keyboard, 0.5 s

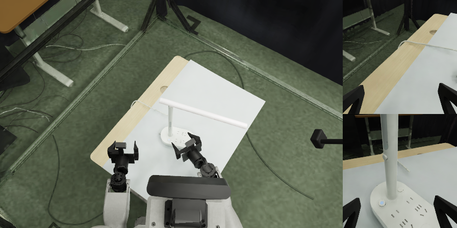R 56 1257 461, -54 24 81, 83 -1 55, 89. L -206 1239 435, 1 36 93, 100 2 -2, 89. Camera 1374, 1 90 43, 100 -1 0

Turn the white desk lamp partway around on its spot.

R> a5 w5 L> x1
